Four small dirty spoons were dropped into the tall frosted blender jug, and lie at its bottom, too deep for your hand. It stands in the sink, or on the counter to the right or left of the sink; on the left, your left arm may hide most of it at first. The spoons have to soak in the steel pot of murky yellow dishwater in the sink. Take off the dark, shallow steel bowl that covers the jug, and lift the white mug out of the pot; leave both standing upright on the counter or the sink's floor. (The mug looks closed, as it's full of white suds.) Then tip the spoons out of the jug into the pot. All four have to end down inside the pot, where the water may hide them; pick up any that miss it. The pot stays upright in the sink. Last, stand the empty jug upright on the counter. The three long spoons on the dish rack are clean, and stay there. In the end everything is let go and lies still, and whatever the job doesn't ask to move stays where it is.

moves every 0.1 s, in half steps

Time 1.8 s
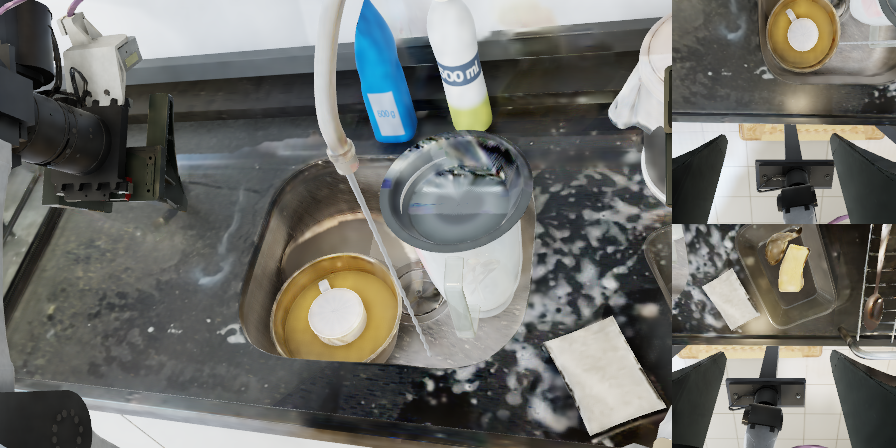C550 R537640344509588546598500481087 L410635376512586550598498480087

R482514510504508507460 L508524508498500500460
R464528521505516515460 L516546517498500500460
R447536530511524522470 L523564521498500500468
R437532531514528526492 L529564518500498500490
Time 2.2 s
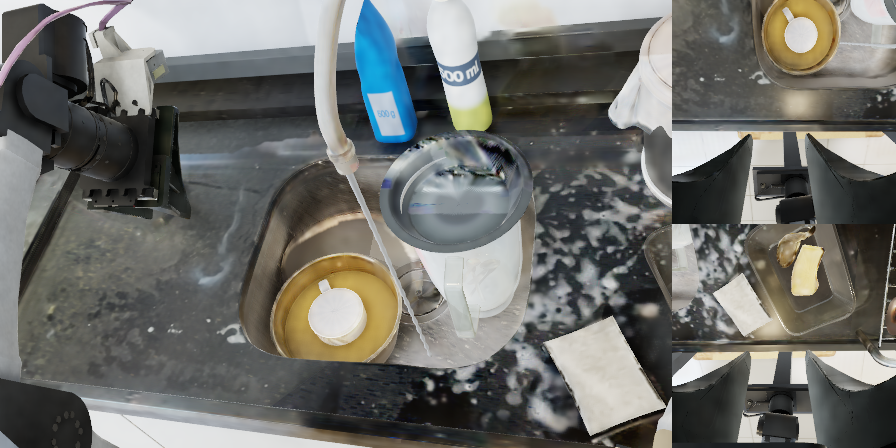C550 R533647348506589546596507475043 L412645379512587547598497479041

R433530530517532529500 L528562514502498500495
R431530530517532531500 L528560514
R429532530516534533500 L525560513
R427532531514534536500 L525562513
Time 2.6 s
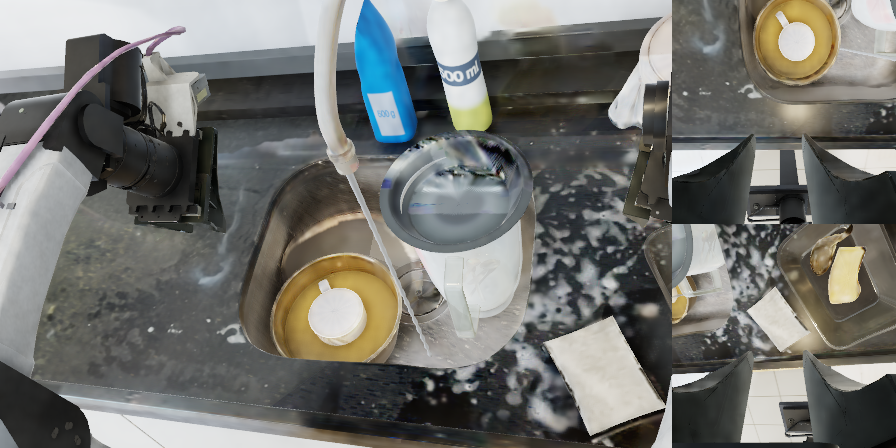C550 R523654354502586551590521462041 L417658383513587547598497479039

R427530531514534536500 L527562512502496502500
R429530530514534536500 L527562512
R429530528514534536500 L526564515
R430530528514534536500 L524570515
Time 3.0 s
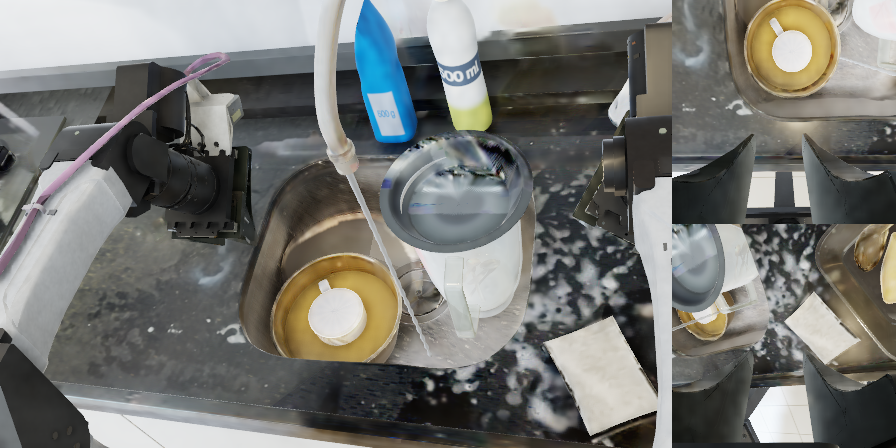C550 R512662360497582557579536451041 L421670386512587548598498479039

R430530528514534536500 L526574515
R434530527514534536500 L528580514
R434532527512534536500 L527582512
R436532527512534536500 L525580513498496500500
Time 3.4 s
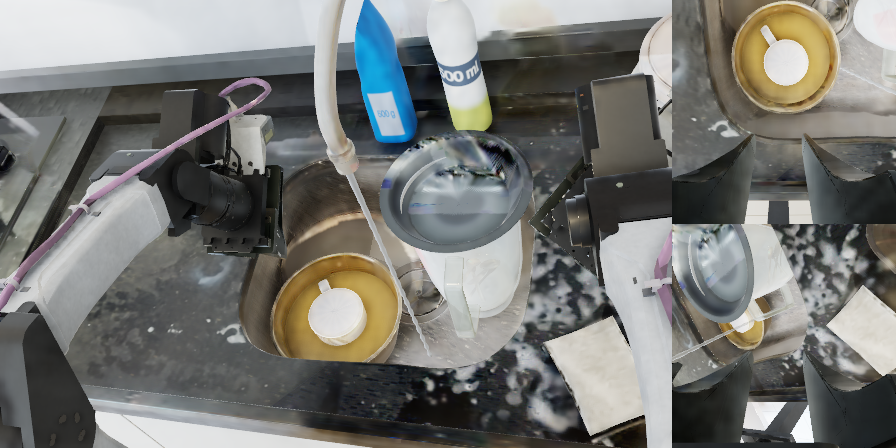C550 R501669365492577563564553445041 L426683389512587549598498479039

R441532528512536534500 L525580511
R443532527512538534500 L525580511500496502500
R445532527512538534500 L526582508
R447534526510538535500 L526582506500496502500
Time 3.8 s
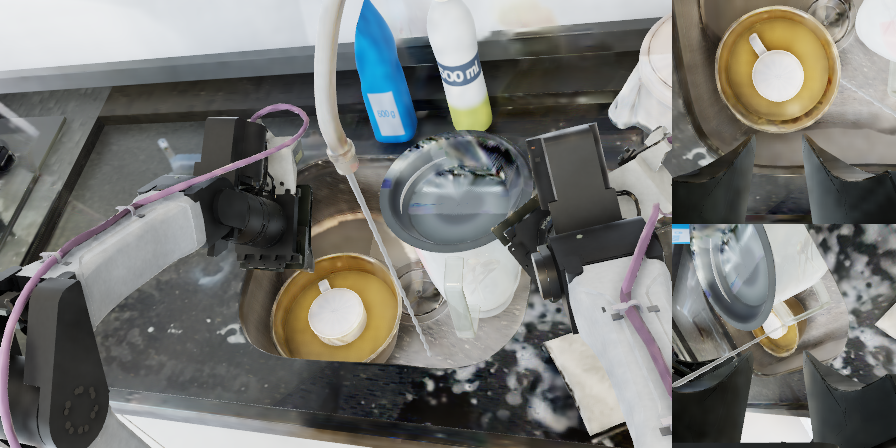C550 R490675371488570570546566441041 L430696391512586550598498480039

R448538526510538537500 L524582507
R448546526508540537500 L522582505
R453550521506538534500 L521578503500496500500
R461546519503536530500 L519568502
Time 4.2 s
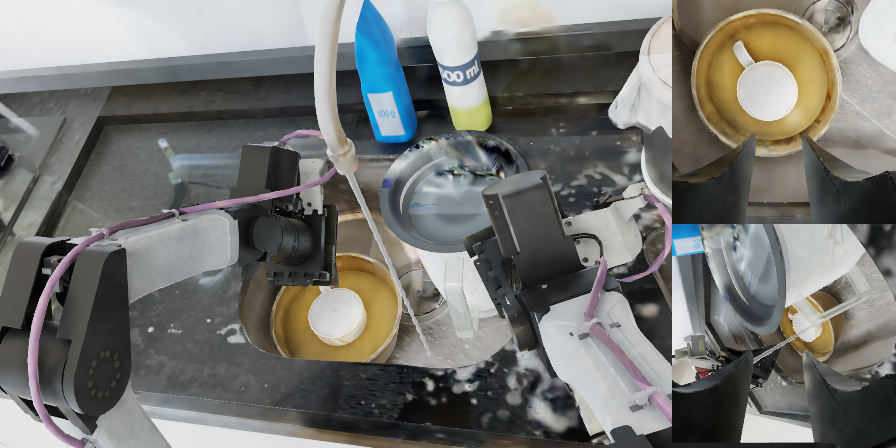C550 R481682375487563576524576440041 L434709393512586551598498480039

R471534519504532526500 L516556500
R487520515502524518500 L511534502
R500510508500518510500 L510528500502496502500
R504500507503512505500 L511526504
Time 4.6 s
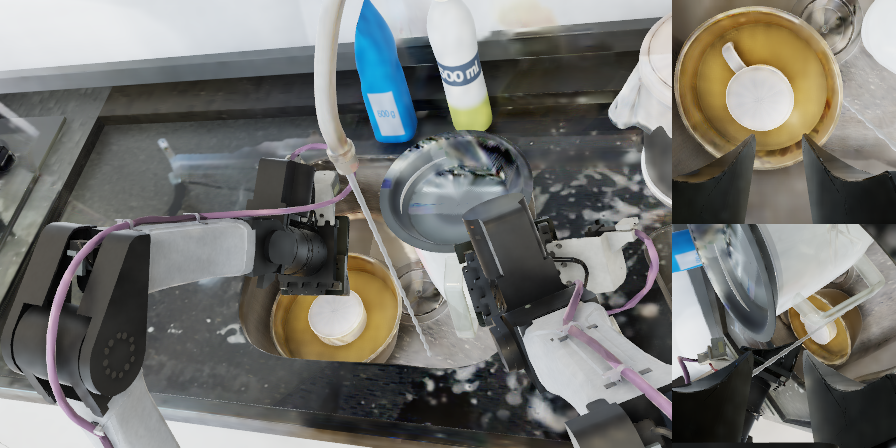C550 R478685376489562577511578439041 L435715393511585551598498481039

R502496508504506501500 L510528500
R501498506 L506528499
R501498504 L506524501
L507522503
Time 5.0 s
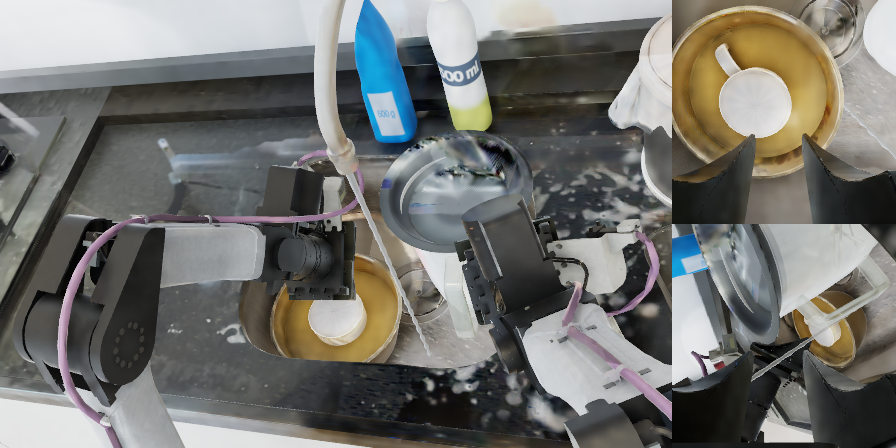C550 R478685377490561578510579439041 L436719393511585551598499482039

L508522500
L508522500
L506516501
L504510499
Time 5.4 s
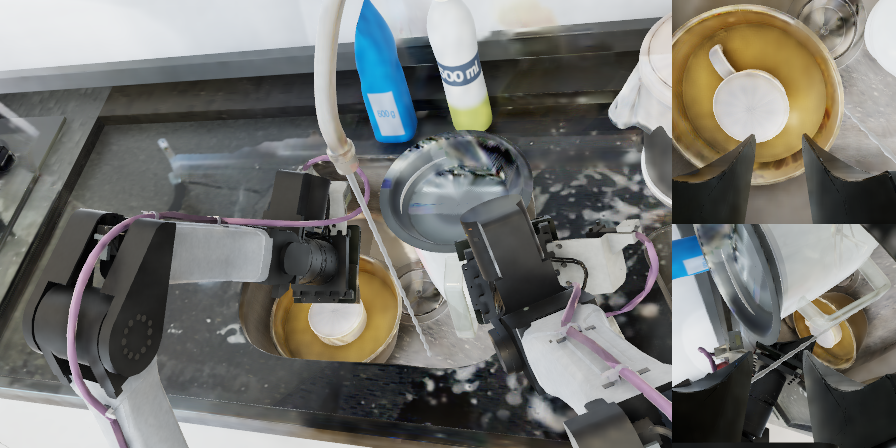C550 R479685377491561579510579440041 L437721393511585551598499482039

L502506500
L504504501
L504504501
L504504501
L502504500
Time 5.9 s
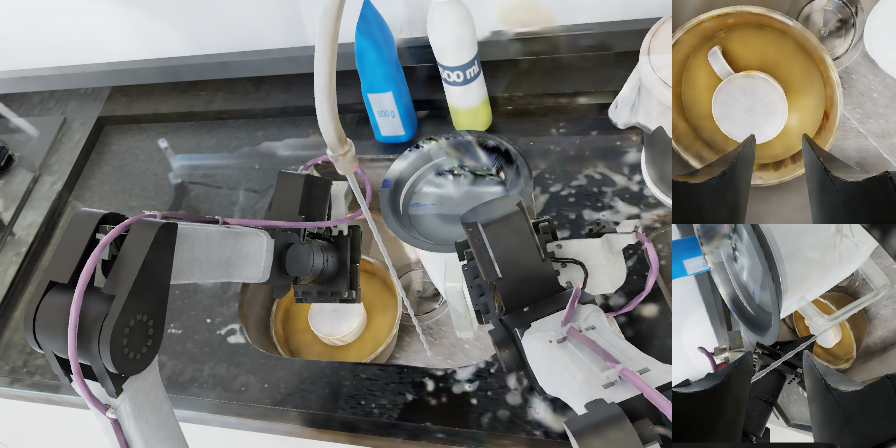C550 R479685377491561579510579440041 L437721393510585551598499482039

L500504498
hold
hold
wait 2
L506514499
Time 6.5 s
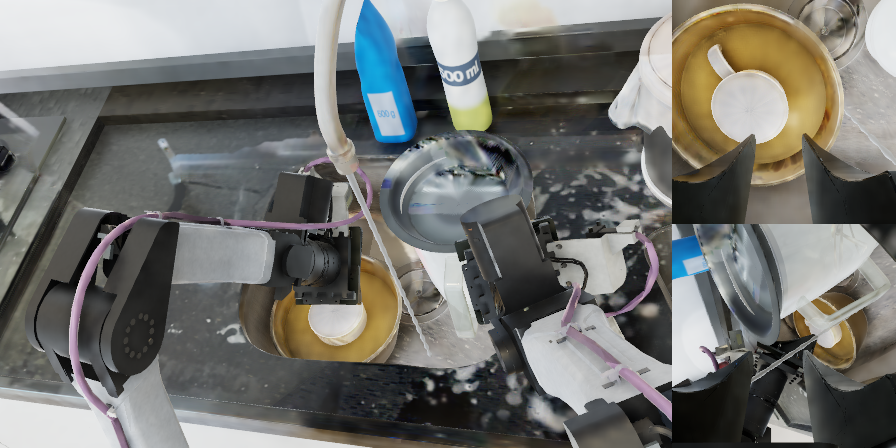C550 R479685377491561579510579440041 L437722393510585552598499482039

L512528497
L509548502
L503556505
L500560510
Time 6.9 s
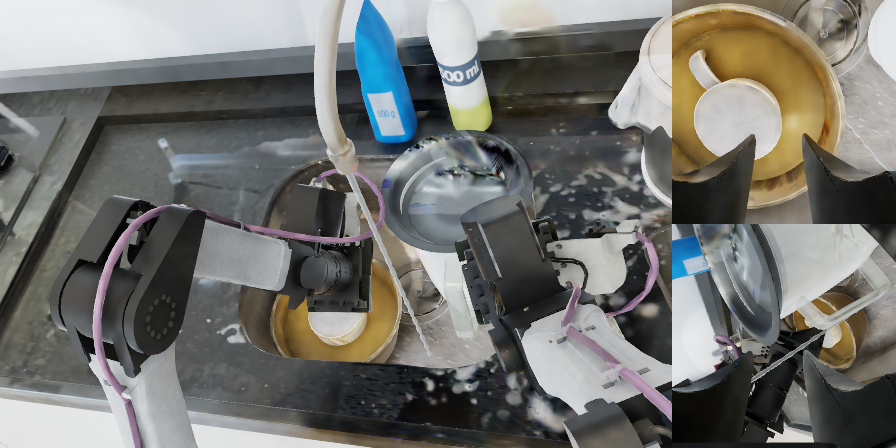C550 R479685377491561579510579440041 L439730394510585552598499482039

L499558515
R495516522 L501554520
R489532541498500502500 L502552526
R490546554 L505526530
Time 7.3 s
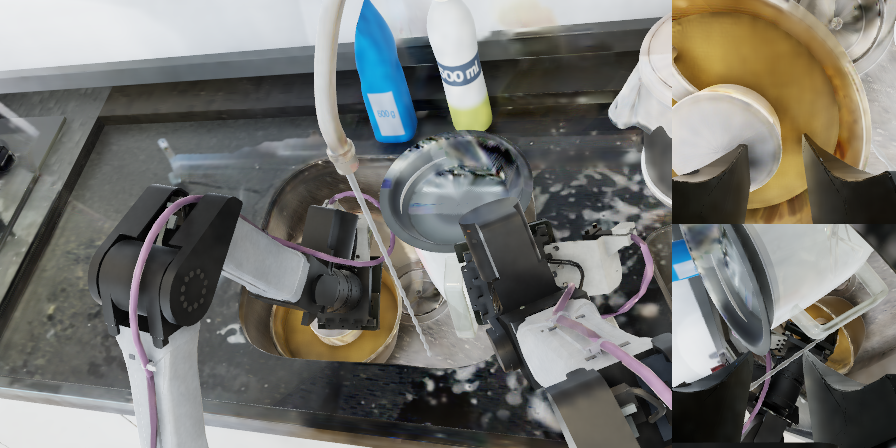C550 R478691379492563577510578438041 L439742393509587549598500482039

R488532566 L507502531507500496500
R490498556507500503500 L508484535509500496500
R494482536507500503500 L507484531507500496500
R499478521 L506486527505500497500
